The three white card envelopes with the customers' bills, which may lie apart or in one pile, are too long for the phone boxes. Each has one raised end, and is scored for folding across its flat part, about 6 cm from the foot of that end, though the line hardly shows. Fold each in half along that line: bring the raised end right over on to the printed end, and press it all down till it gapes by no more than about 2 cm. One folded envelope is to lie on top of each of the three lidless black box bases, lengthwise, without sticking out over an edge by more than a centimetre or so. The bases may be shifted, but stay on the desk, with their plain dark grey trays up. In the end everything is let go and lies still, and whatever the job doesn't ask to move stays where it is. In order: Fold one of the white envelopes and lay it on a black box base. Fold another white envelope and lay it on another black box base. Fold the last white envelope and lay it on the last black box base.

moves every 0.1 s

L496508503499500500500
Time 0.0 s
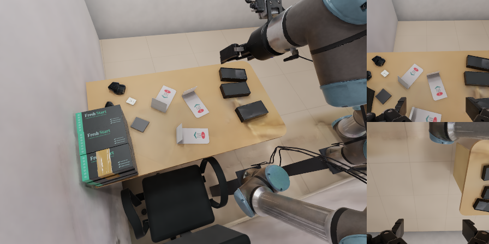C564 R775597373489587547402500478087 L551594347487586549597501525088

L486531510495501500500
L471567518490502501500
L457609524485504501500
L462597520486504501500
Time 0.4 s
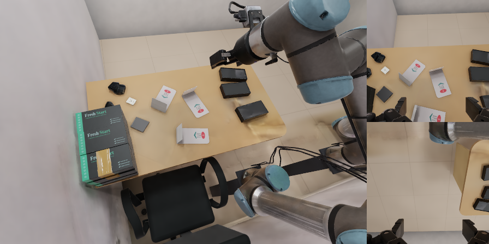C564 R775597373489587547402500478087 L546608351487589543597503523088

L457628516482505501500
L469598510487504500500
L466630503482506500500
L476601500487505500500
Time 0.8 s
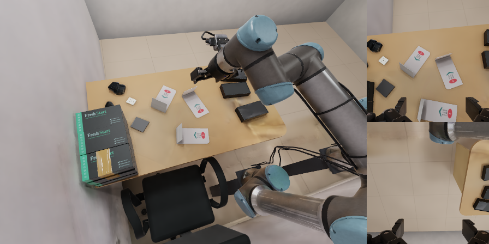C564 R775597373489587547402500478087 L537635355488594532598506519088

L475632490482506499500
L482602490486505499500
L484629478482507498500
L489598481487505499500
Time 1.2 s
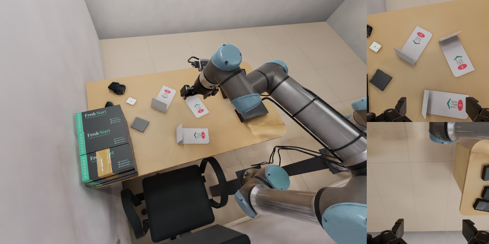C564 R775597373489587547402500478087 L532663352489598519599508513088

L493617470484507498500
L498623461483507498500
L500599466486506498500
L503592463487506498500
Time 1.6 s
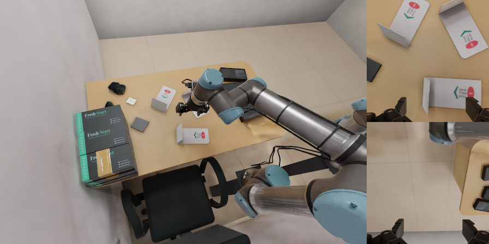C564 R775597373489587547402500478087 L530690345491599507599508507088

L505570469490505498500
L504548477493503498500
L503530485495502499500
L501516492
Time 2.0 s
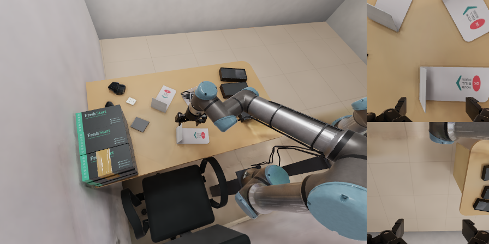C564 R775597373489587547402500478087 L531703339493600500600507503088

L500508496
L500504498
L500502499
hold
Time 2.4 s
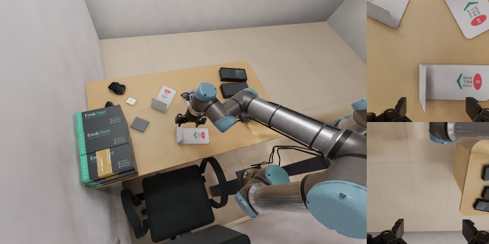C564 R775597373489587547402500478087 L531705338493600499600507503088

hold
hold
hold
L498505500500500502460
L496511500500500504460
